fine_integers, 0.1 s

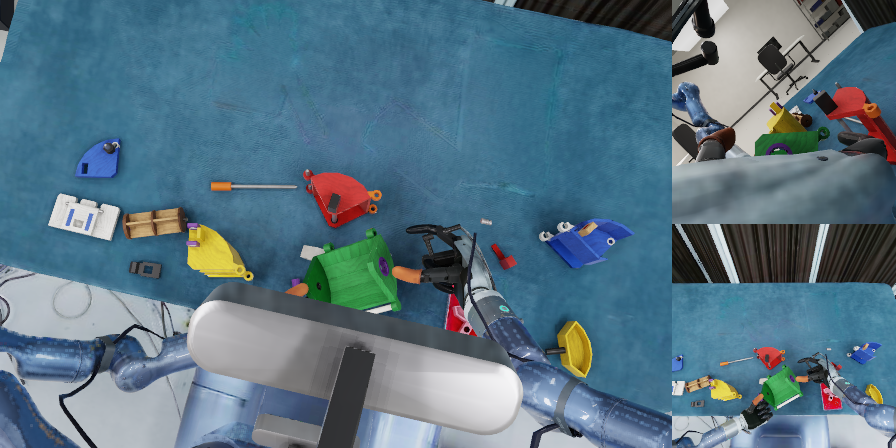R 363 -78 207, 7 99 -8, 74 -10 -67, 93, tips 0 78 134, -8 159 135, -13 79 74, -29 85 66, -47 88 59. L 283 46 114, 79 -45 42, 18 -50 -85, 68, tips 1 89 127, 13 149 136, 23 76 91, 36 81 76, 55 87 71. Camera 216 -5 1103, 18 4 -98, 23 -97 0
36253,-7813,20744,-15746,-6378,-6832,9284,-42,7753,13416,-767,15878,13543,-1286,7872,7383,-2889,8456,6572,-4658,8770,5886,28314,4602,11443,-9278,10916,-21111,6759,64,8867,12739,1345,14924,13584,2283,7601,9147,3643,8142,7555,5477,8725,7138

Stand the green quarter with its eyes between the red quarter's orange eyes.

36254,-7791,20743,-15730,-6367,-6826,9122,-44,7738,13424,-766,15886,13541,-1286,7872,7383,-2889,8456,6572,-4658,8771,5884,28426,4487,11750,-9270,10838,-21136,2091,64,8843,12758,1351,14861,13588,2283,7601,9147,3643,8142,7555,5477,8725,7138
